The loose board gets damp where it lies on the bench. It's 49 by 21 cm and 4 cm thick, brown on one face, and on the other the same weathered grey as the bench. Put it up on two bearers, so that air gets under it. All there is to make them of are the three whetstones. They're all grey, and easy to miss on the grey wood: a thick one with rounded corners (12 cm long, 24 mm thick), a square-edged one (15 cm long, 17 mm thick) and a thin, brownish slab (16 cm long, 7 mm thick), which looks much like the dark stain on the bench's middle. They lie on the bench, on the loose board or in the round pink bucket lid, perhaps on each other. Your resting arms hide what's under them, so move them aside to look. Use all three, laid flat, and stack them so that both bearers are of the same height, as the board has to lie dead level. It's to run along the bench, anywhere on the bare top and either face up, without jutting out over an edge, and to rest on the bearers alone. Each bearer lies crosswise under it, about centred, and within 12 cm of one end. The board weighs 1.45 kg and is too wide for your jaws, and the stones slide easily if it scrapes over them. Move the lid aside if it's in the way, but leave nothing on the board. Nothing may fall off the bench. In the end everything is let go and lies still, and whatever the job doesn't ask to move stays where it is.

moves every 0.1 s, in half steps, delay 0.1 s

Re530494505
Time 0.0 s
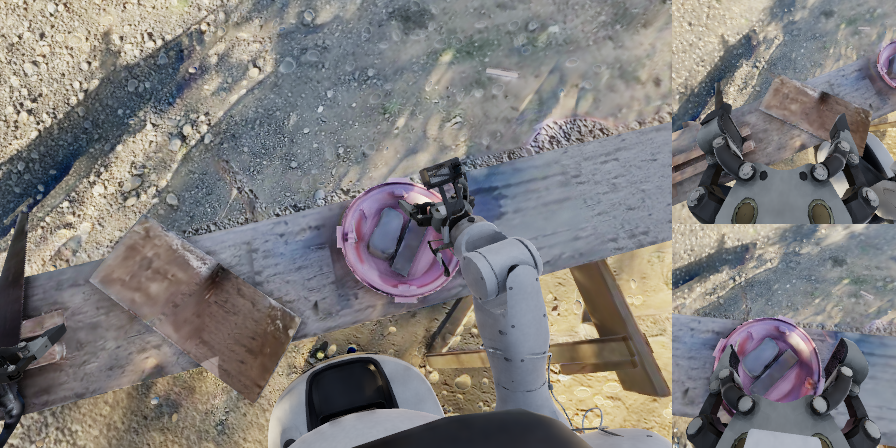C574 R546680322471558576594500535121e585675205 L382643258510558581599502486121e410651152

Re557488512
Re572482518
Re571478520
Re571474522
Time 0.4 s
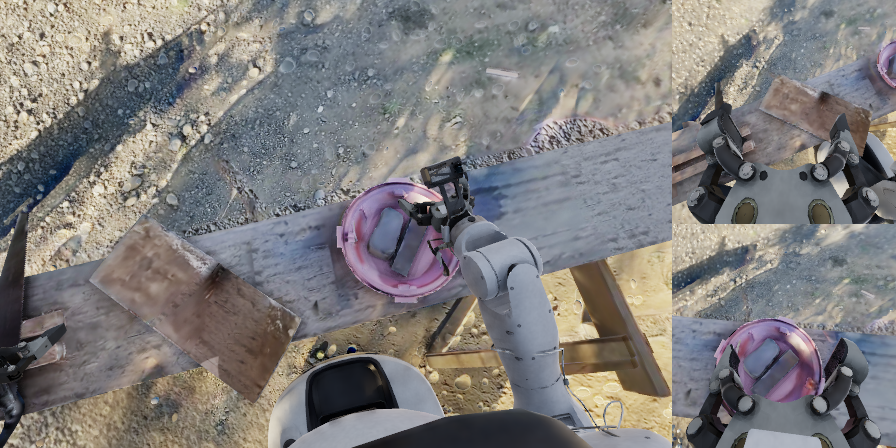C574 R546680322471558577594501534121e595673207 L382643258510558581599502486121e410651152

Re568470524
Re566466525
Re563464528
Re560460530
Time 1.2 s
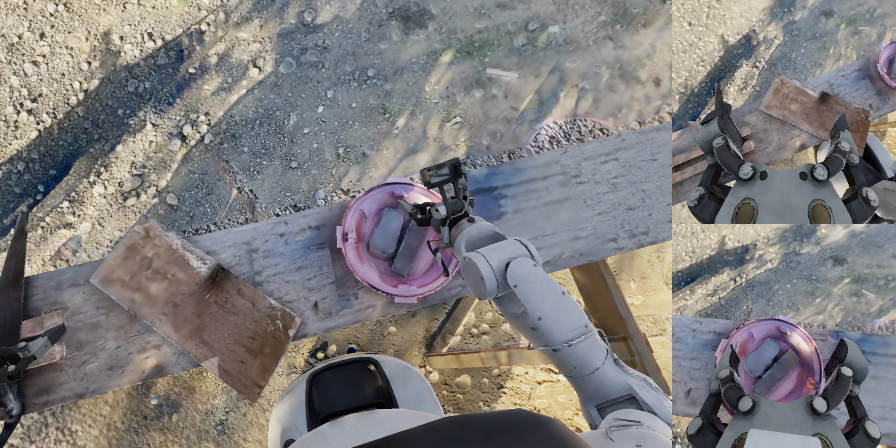C574 R546681322471558576594501535121e618658218 L382643258510558581599502486121e410651152

Re544446536
Re540444537
Re536442538
Re532440537
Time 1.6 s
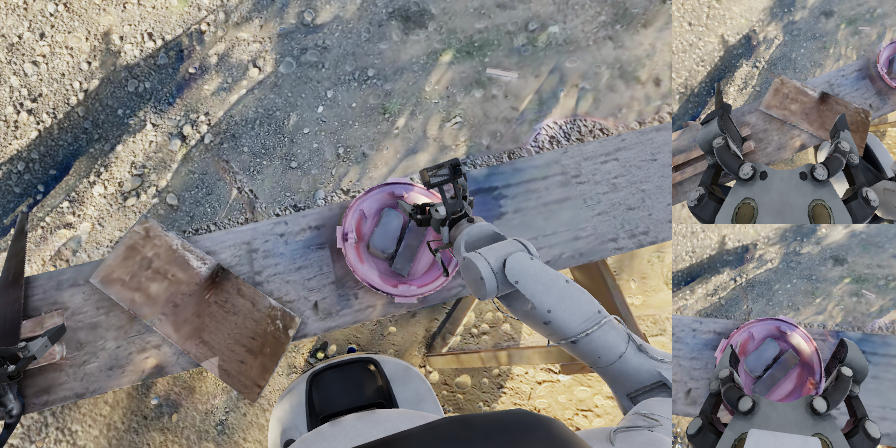C574 R546681322471558576594501535121e626647225 L382643258510558581599502486121e410651152

Re527438538
R503498503e523436539
R503498503e519436538
R505496503e515434539
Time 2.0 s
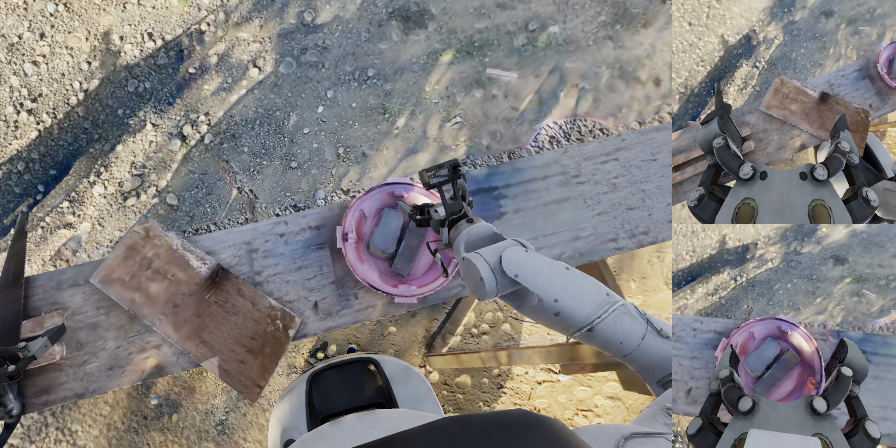C574 R546681321471558576594501535121e631636233 L382643258510558581599502486121e410651152

R505496503e511434538
R505494505e507432539
R505492505e503432538
R504490507e499432537
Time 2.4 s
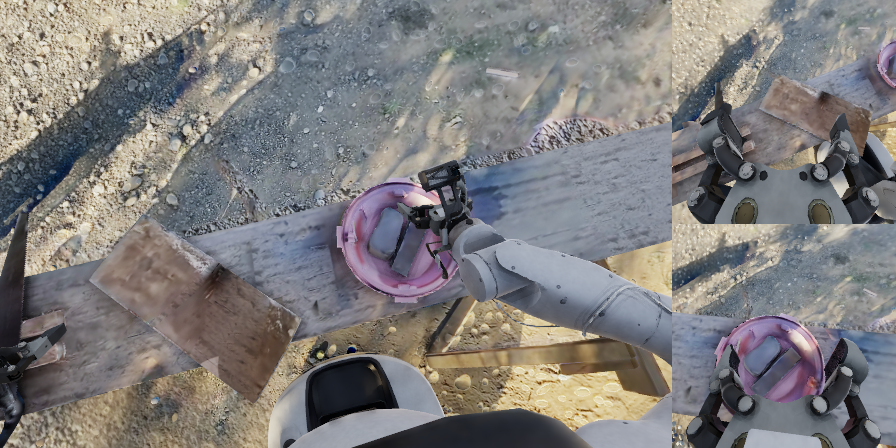C574 R546682321471559576594501535121e632623240 L382643258510558581599502486121e410651152

R504488509e494432538
R502488509e489432536
R502488509e484430537
R500488508e480430538
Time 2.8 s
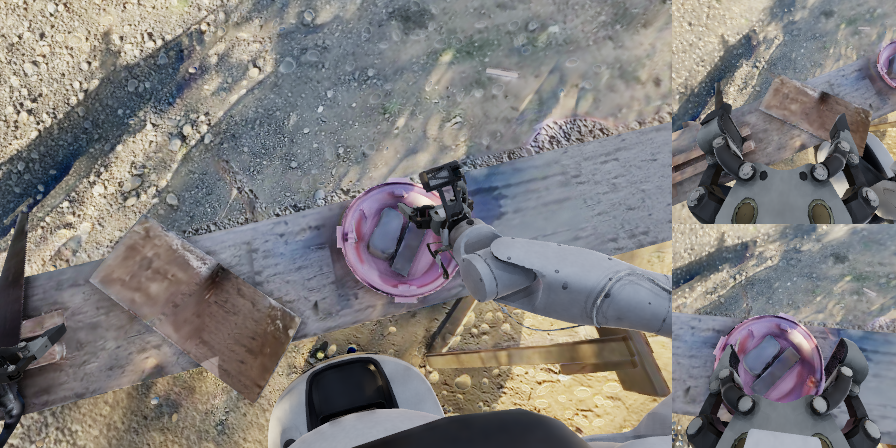C574 R547682321472559576594501535121e631611247 L382643258510558581599502486121e410651152

R498488508e479438532
R499490506
R499494504
hold
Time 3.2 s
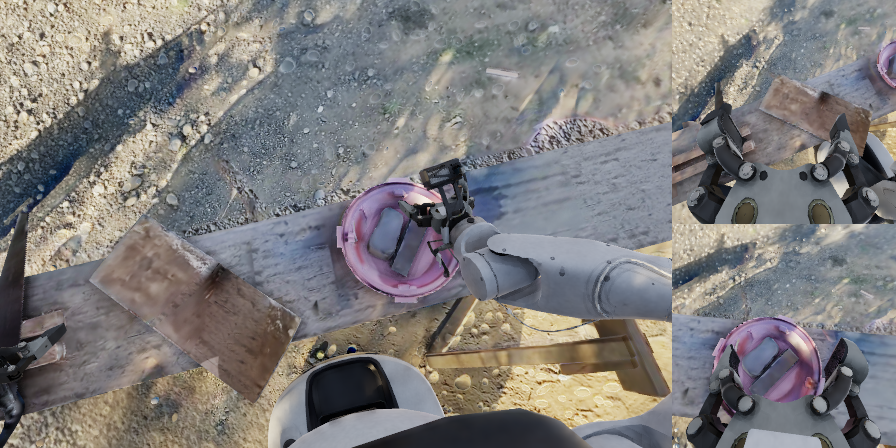C574 R547681322472558576594500535121e628603251 L382643258510558581599502486121e410651152

hold
hold
R483508487490498498491 L518520486492504500490
R468518473483498496491 L534540472484508500490
R455518468481496495480 L544548464480510499478e504466445
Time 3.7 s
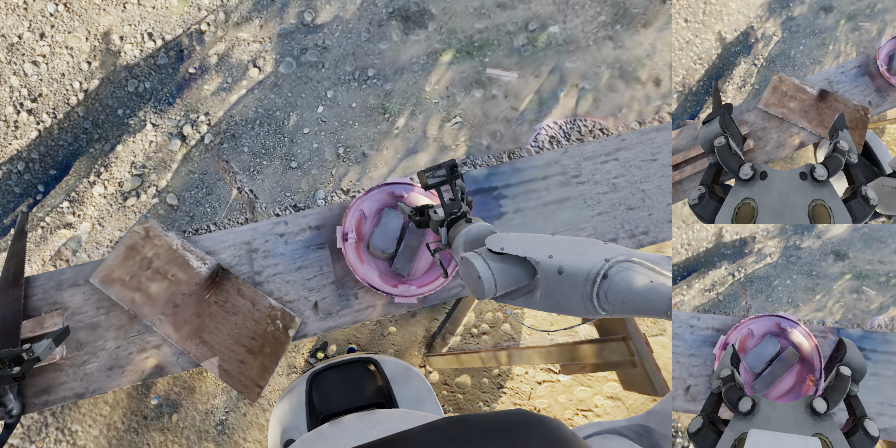C574 R544682320473563573594500535113e626602254 L385647255512563577599501484113e410650149

R450524462476494496485 L545550462480512499484e499456438
R450524462476494496490 L543554459478512498490
R468514479486496497500 L530534472486506498500
R469516478486496497485 L531534475487508501484e497462462
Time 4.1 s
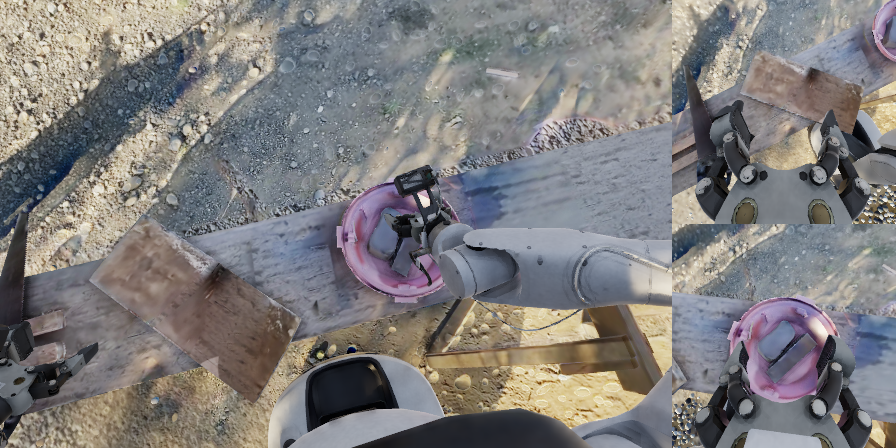C574 R536687313472573562592503538098e619600260 L393656248517572568597498477098e411644141

R464524470481498495485e458482535 L539544469484510500484e495448455
R455524466477496494490e446478540 L544554458477512500489
R468512481486496497500 L530534472486506498500
R468512479486496497486 L531534475486508498485e492458475
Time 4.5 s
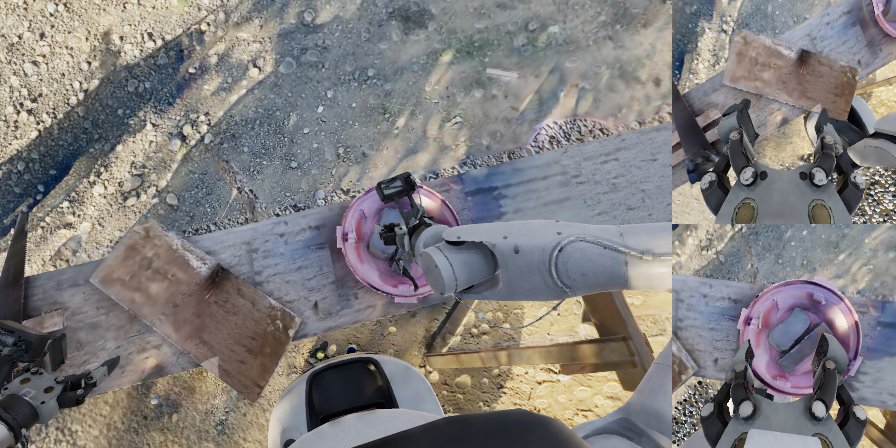C574 R529691308474582551592505538084e612598266 L400664243521578558596495472082e410637135

R462520470481496495486 L539544469482510499485e487444472
R456524464479496495490e442484533 L546552458477512500490
R469516478486496497500e455480524 L532534473486506498500
R470514480486496497485 L532534473486506498484e488462489
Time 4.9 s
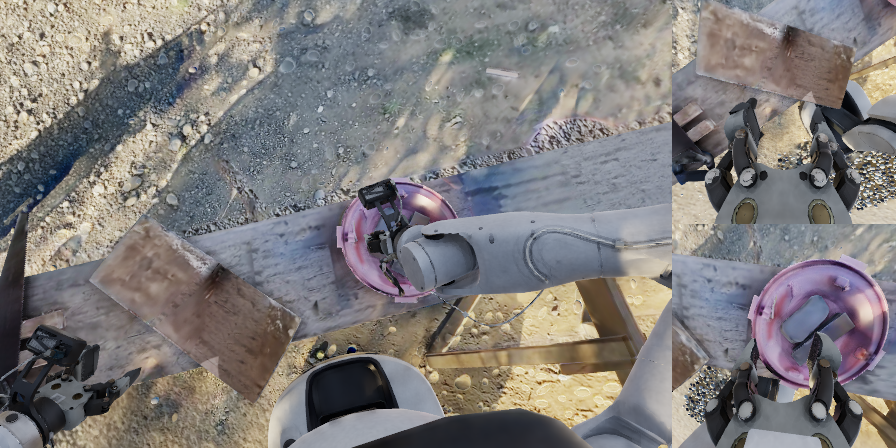C574 R522695302475588540591508540070e604597271 L407671237525584548594491467068e409629131

R466520473481498495486 L538544466482510499484e482452489
R455524466479496495491 L546552458477512500489
R467516477486496497500e450486516 L532534473486508498500
R473512483488496499490e456480511 L534534473486508498485
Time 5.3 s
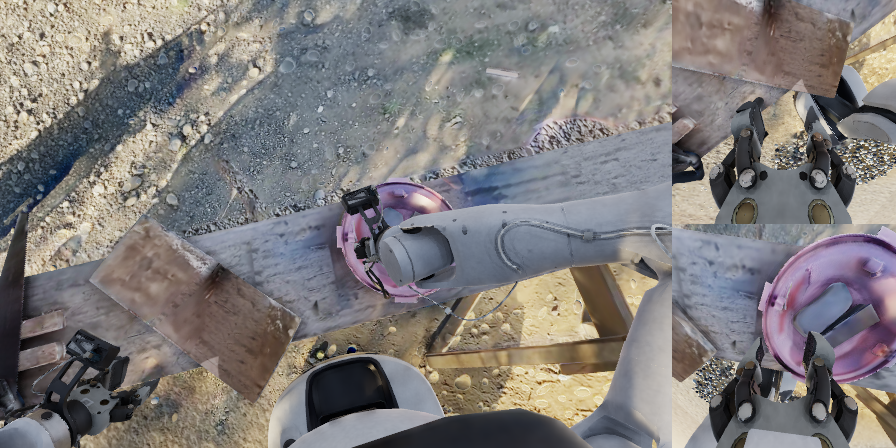C574 R516699296477593527591511540056e595595274 L414679231528589537592486463053e406623130

R479512486488496497490 L539542469482510499485e478466507
R476514481487498495494 L547550460478512498490e470460511
R483510485490500498500 L532534471486508498500
R489504493 L532534473486508498484
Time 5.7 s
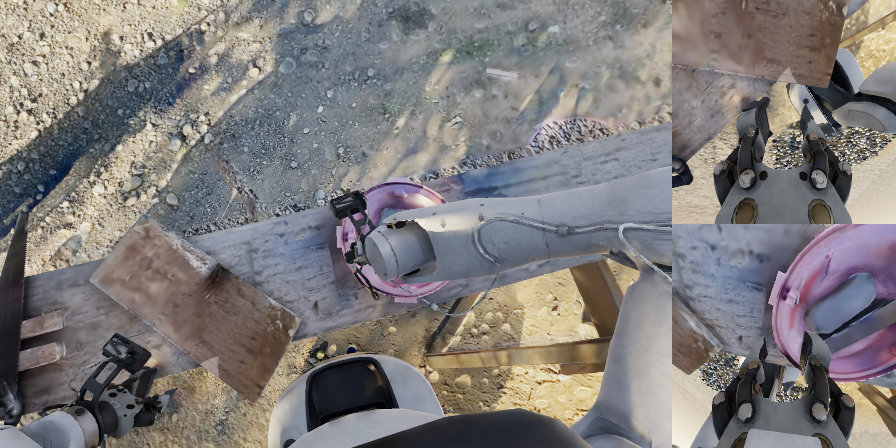C574 R512701293479596520591512540047e589593276 L421687225530592524589481459039e403619132

Re485482500 L539542469482510499484
Re482478499 L547550460480512499490
R503500503 L534532472486508498500
L534532472486508498485e470476529
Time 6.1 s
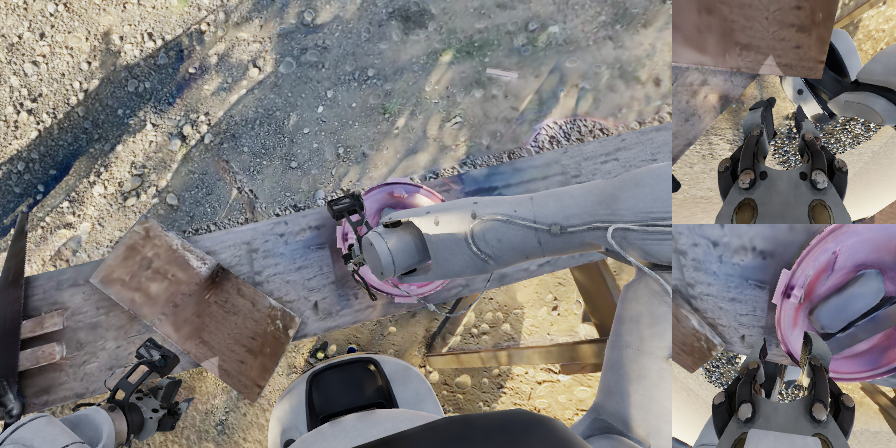C574 R511701293478596519591513540047e587592277 L428695219532594512587476456024e398616136

L537538470484510498485e463474540
L536540466482510497490
Re488486499 L527532474486508498500
Re486482498 L517520484492506500500
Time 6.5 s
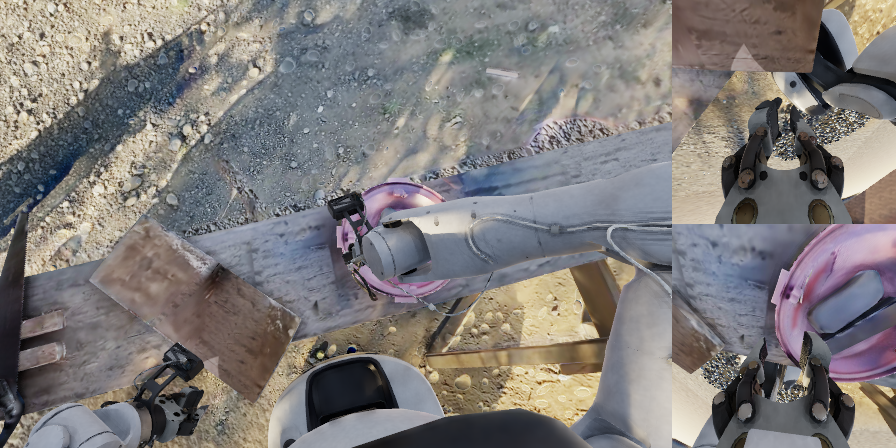C574 R511701293478596519591513540047e586591276 L435702213533594500584470454010e393613142

L514516487494504500490
L513516489494502500490
L514516487494504500500
L511512490494504500500
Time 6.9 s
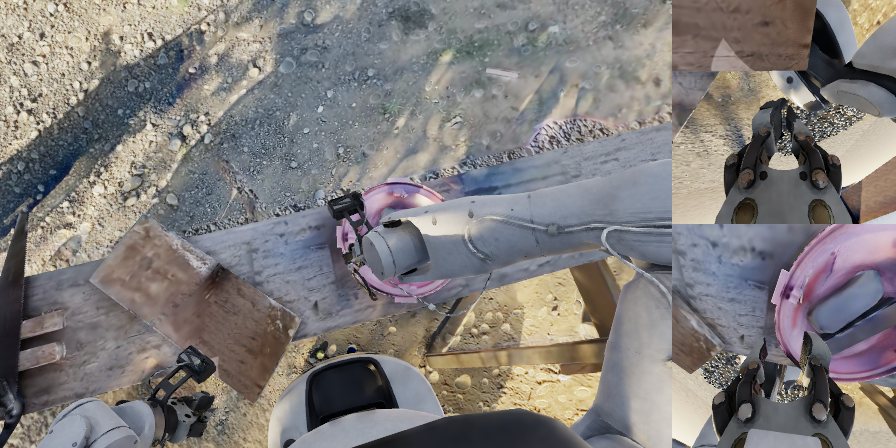C574 R512701293479596519591512540047e585589276 L438705211533594496583469454000e390611147

L508510492
Re490488499 L506508493498502500500
Re488488499 L506508493496502499500
L505508495
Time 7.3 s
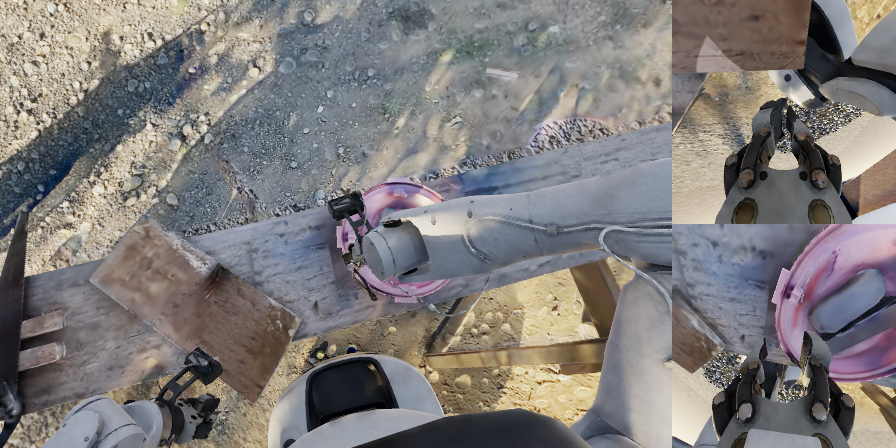C574 R511701293478596519591513540047e584588276 L439706209534594493582467453000e388610151

L503508495
L503506495498502501500
L501504496e494494515
hold
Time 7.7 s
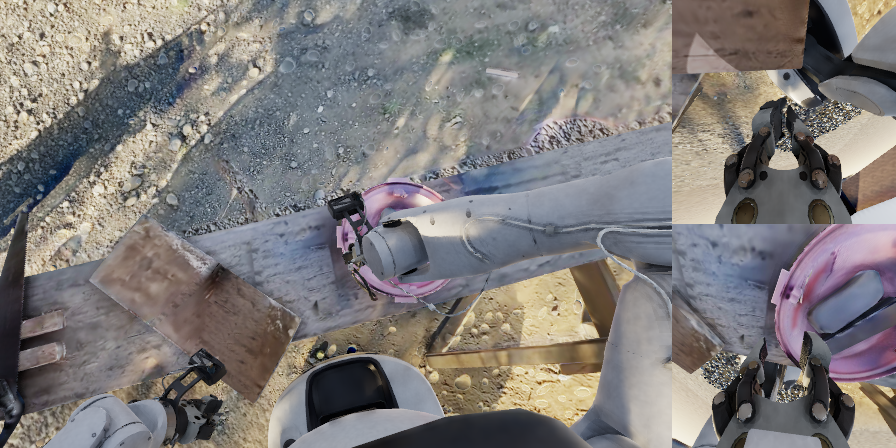C574 R512701293479596519591512540047e583588276 L440708209533594491582467453000e386608154

hold
hold
R495526497499500498500 L502524500
R489554493495500495500 L501548502
R488568489493500494500 L497564497
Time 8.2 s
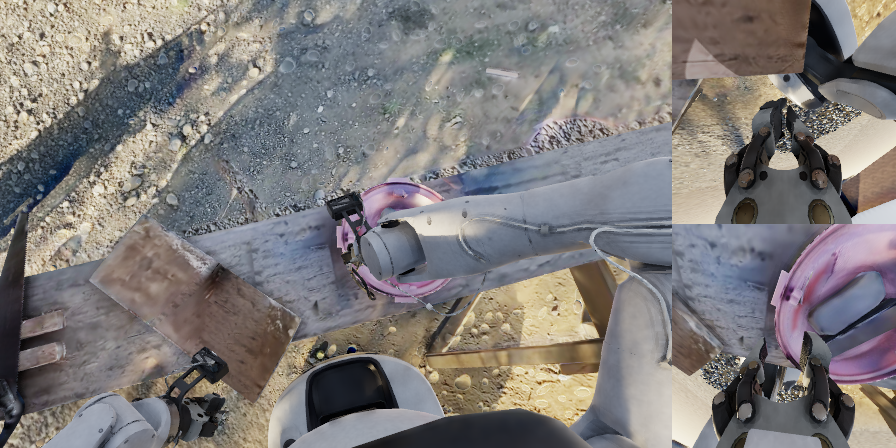C574 R510706293480596518591512540047e581590277 L442712211535593494582466454000e384605165

R490566489493500494500 L486572488495504505500
R494550492 L503560488
R497538495 L505542495
R500530498 L509524504
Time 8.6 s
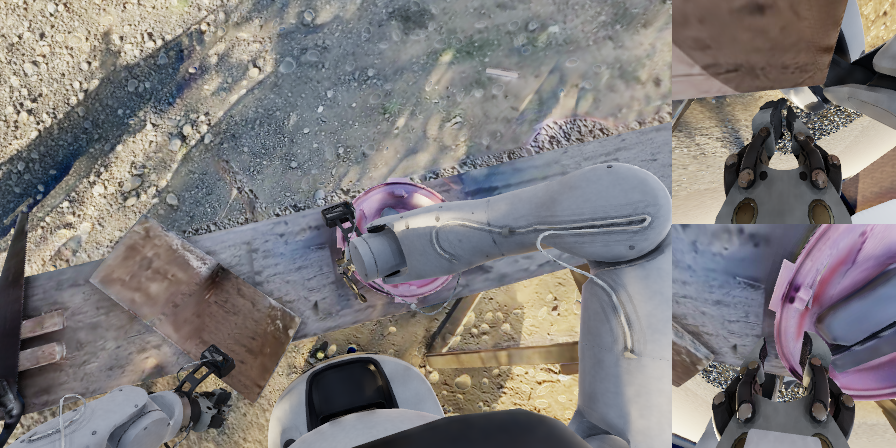C574 R509716292482597515591511539047e575597279 L441723210533594491582467454000e382597190

R502530499 L510514511e509500552
R502518499500500500488 L513506516e512496551
R500508498500500500488 L511506513
R500502500500500500477 L524502520502494499500
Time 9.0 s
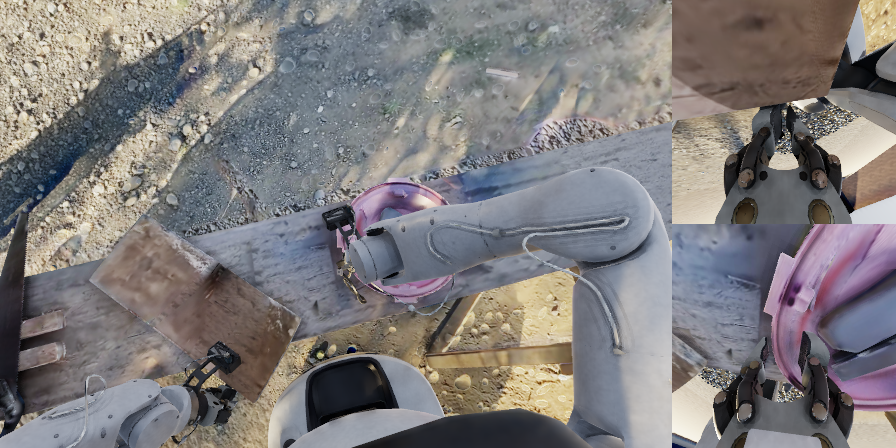C574 R509719291482597515591510539036e574600279 L443726211533594490582466454000e384598199

R500502500500500500484 L532500527502488499500
R500502500500498500479 L538496528502488499500e515500545
R500502500500500500480 L540496529502490499500e520498552
R500502500500500500473 L535496525500492498500
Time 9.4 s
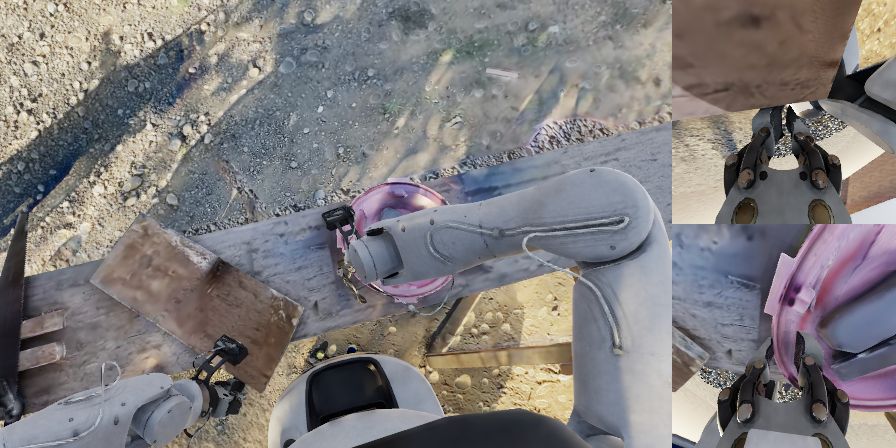C574 R509719291482597515591510539029e574600279 L448726216533594494586467462000e386599205

R500502500500500500473 L534498527500492498500
R500502500500500500473 L535498532502492499500e519502540
L535498532502492499500e523498547
L531498531502492500500
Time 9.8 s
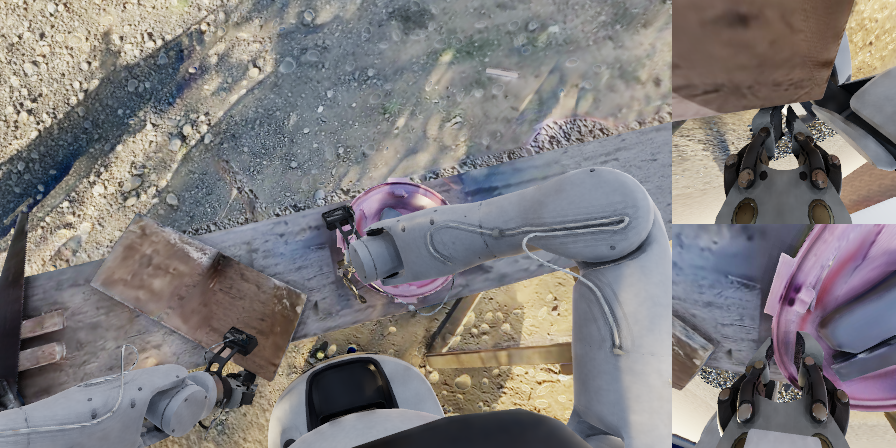C574 R509719291482597515591510539029e574600279 L455726220534594495588466468000e389600212

L531498533502490499500
L534496536505490497500
L530498535502490499500e526496542
L532496535502490499500e533492550
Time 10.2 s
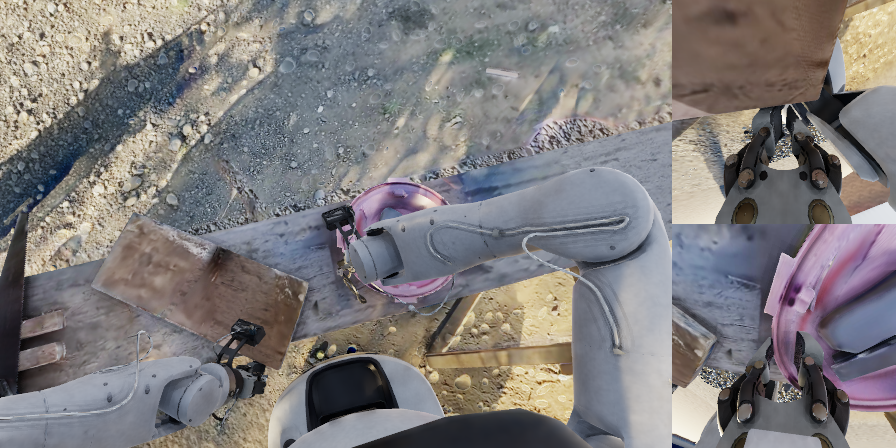C574 R509719291482597515591510539029e574600279 L461726225535594498591466475000e392601218

L526498536502494500500
L517498523
L516498525504496499500
L516498525502492499500e525490531
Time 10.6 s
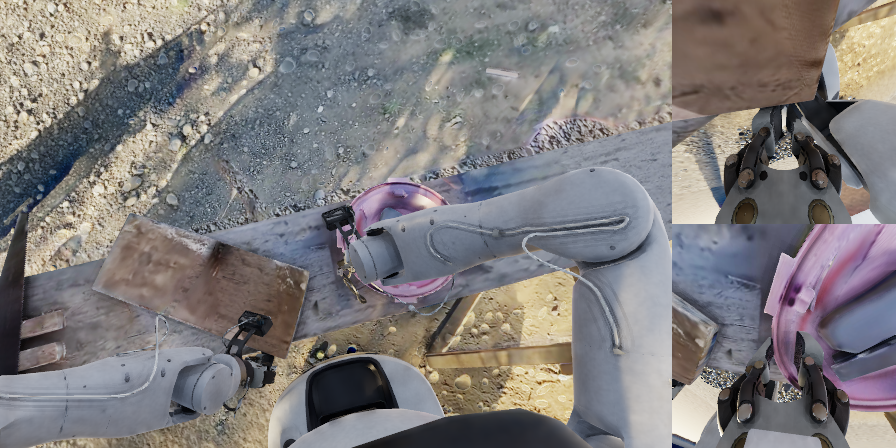C574 R509719291482597515591510539029e574600279 L464726229534594499592466479000e397601224

L518498527502494499500e531486539
L510498519
L506498516502498500500
L508498517
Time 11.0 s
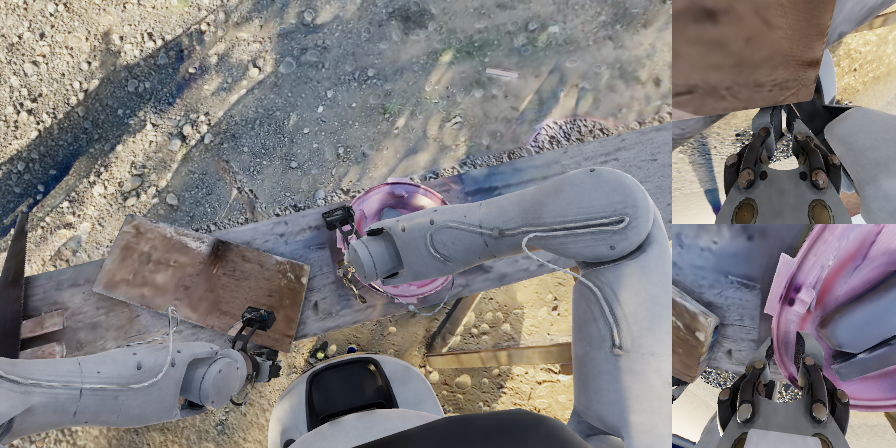C574 R509719291482597515591510539029e574600279 L466726232535594500592466482000e401599229

L510498519502496500500e525488525
L510498519e528486528
L508498518504498501500
L506498516
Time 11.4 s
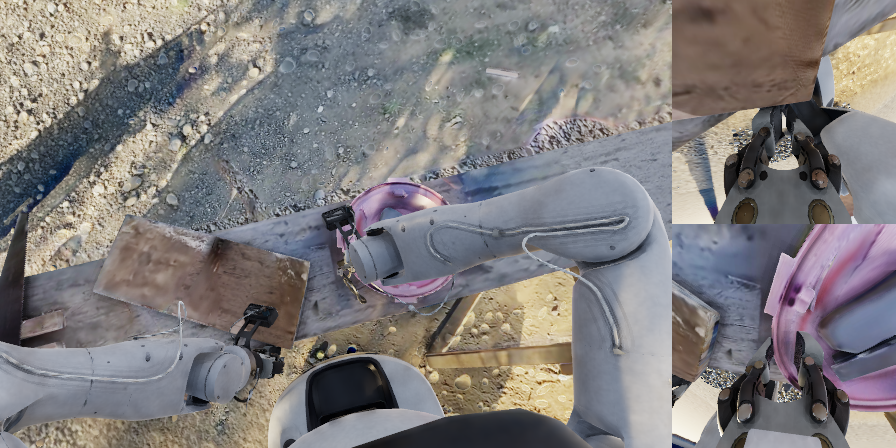C574 R509719291482597515591510539029e574600279 L468726234534594501593466484000e404598232

L507498514e518490517
L505498512e519490515
L502498509
L500498508
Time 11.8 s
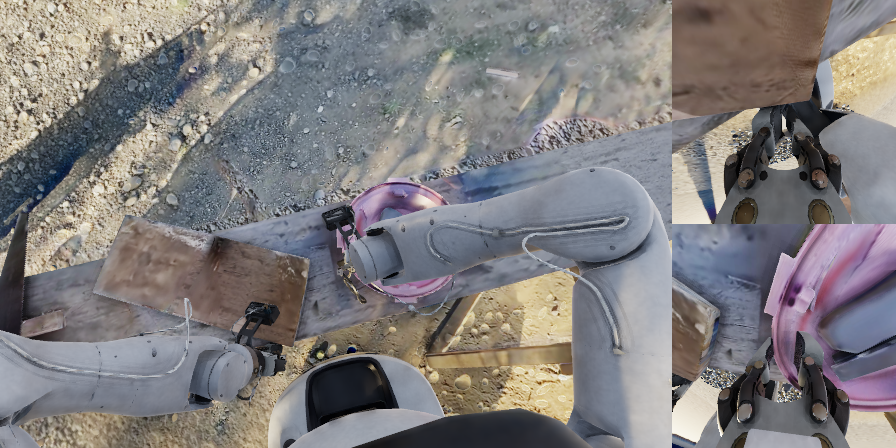C574 R509719291482597515591510539029e574600279 L469726235534594502593467484000e406597234

L500498508
L500498508
L500498508
L500498508
L500500506
L501500504
hold
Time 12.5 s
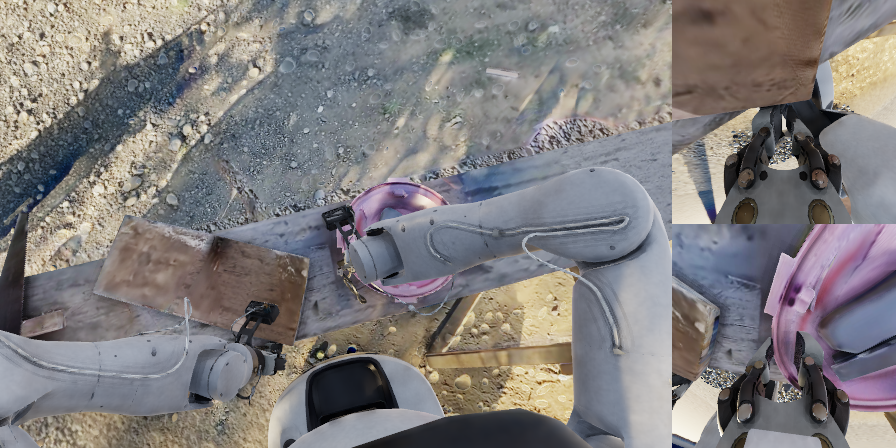C574 R509719291482597515591510539029e574600279 L469725236534594503593467484000e405595233

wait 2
R517502504 L500472500
R535502509 L499444496
R555502512 L492428500
R568504515 L485428502500498502500
R500500500500500500475 L500500500500500500500
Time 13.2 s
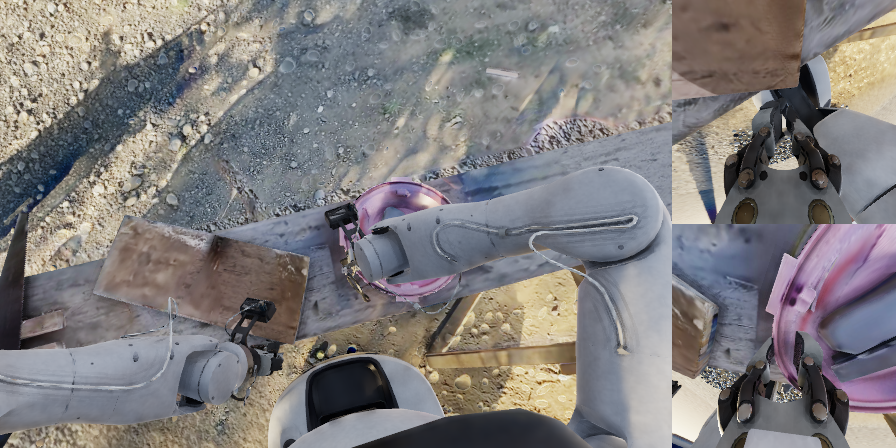C574 R512718292479597515590513542026e577599279 L468713237534594504593467484000e404589231

R500500500500500500476 L500500500500500500500
R486502488499494504477 L499494489
R477506486499494504479 L497488495
R477504486497496503479e489508501 L499500489
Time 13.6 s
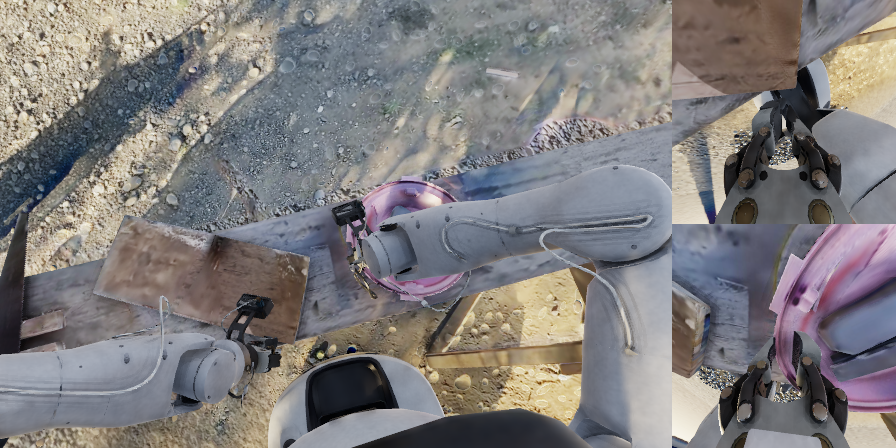C574 R514717294481597517591511540019e578598279 L468713239534594505593467483000e403586229

R477508486497496503483e487510503 L499502489
R487506486 L499502489
R489500487 L499502489
R491500485 L499502489
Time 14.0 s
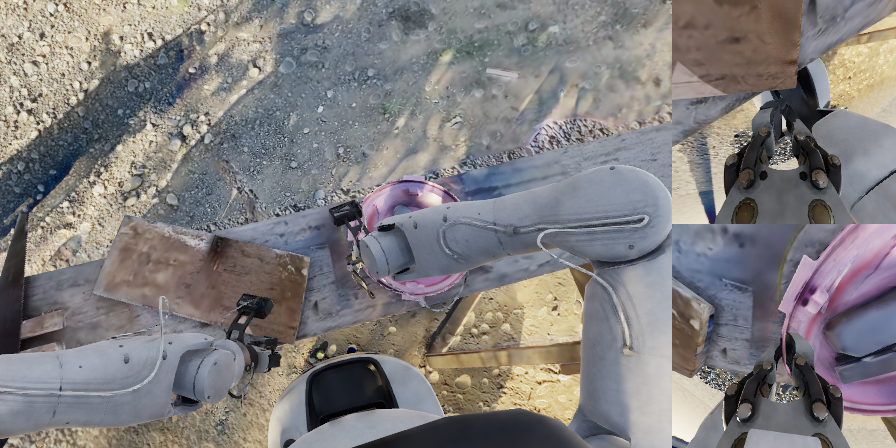C574 R512718294480597517591512541005e578598279 L468713239534594505593467484000e403586229

R493500488 L499502489
R493500488 L498500491
R493502488 L500500494
R493502488
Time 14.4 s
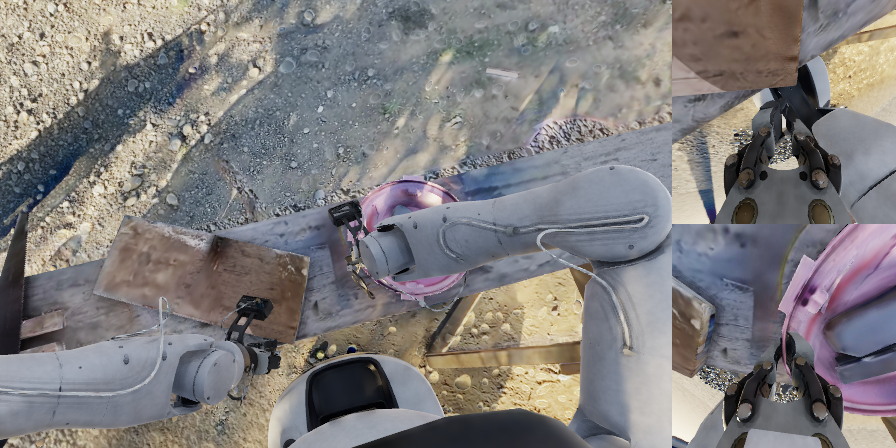C574 R512718294480597517591512541004e578598279 L468713237534594504593467484000e403585229

R493502488
R493502488
R499498489 L485482511
R506496491 L472464522501500502500
R512498493 L459474547507498506500
R517498498 L457490557510500509500
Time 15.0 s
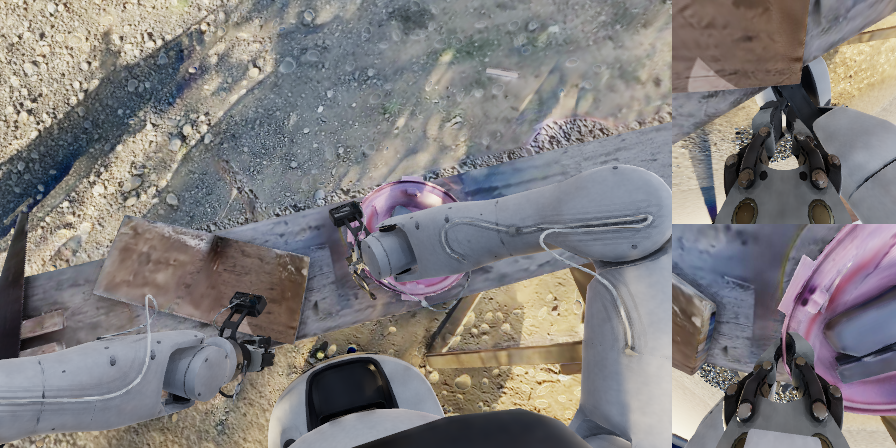C574 R513717293479596515590513542004e579597279 L463709241532595505594469484000e402582227

R520498503 L453500562510500511500
R529498507 L454500560510500511500
R535498509 L453502562510498511500e495500495
R538498512 L454502560510498509500e493502494
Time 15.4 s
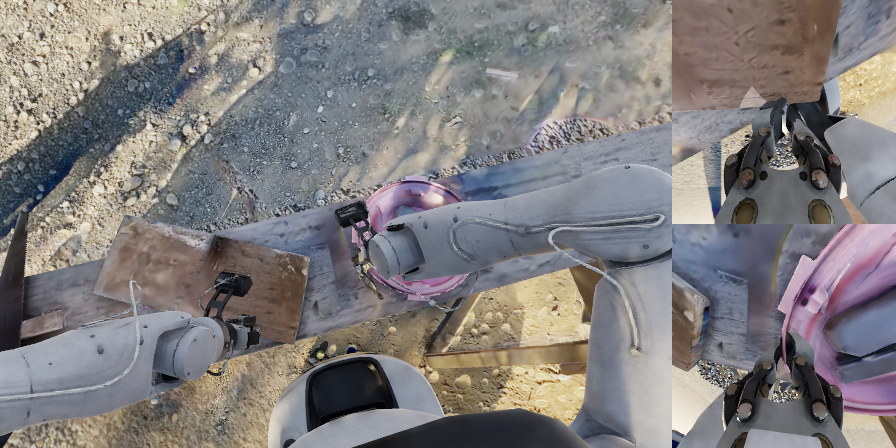C574 R517717293478597515590514542005e582596278 L453709253525596511596477483000e402579226

R544500513 L458500561510498509500
R552500515 L456500561510500511500
R556500514 L456500561510500511500
R560500515 L456500561510500511500
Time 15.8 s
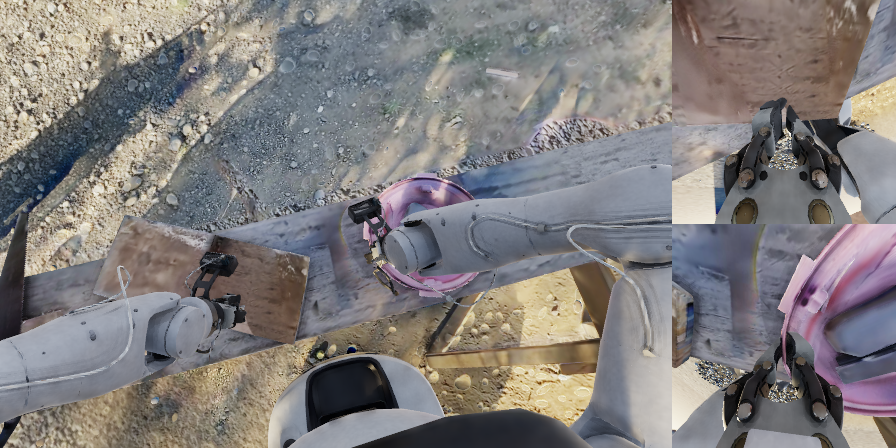C574 R525717296478596515590514542005e587595277 L444709265518597518597485483000e402579226

R560502515 L456500561508500510500
R560502515 L456502559508500508500e497512503
R561502513 L456502561510500509500e496514501
R563502514 L456502561510498509500
